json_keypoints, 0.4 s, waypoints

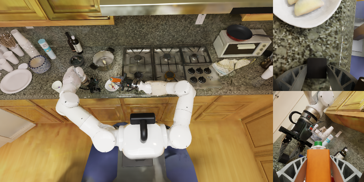R 487 214 142, 25 97 4, 71 -21 67, 34. L 474 378 5, 5 -33 -94, -99 -15 0, 30. Camera -160 18 1092, 49 1 -87, 0 -100 -2
{"right": {"points": [456.3, 98.1, 137.5, 467.4, 219.9, 124.3, 505.9, 208.3, 160.4]}, "left": {"points": [467.7, 417.5, 117.8, 449.5, 374.5, 4.5, 499.2, 382.2, 4.7]}}

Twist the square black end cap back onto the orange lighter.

{"right": {"points": [455.5, 98.2, 137.8, 472.2, 218.4, 128.9, 501.1, 209.5, 155.9]}, "left": {"points": [466.8, 415.4, 140.3, 455.9, 372.9, 27.2, 491.1, 378.3, 27.4]}}
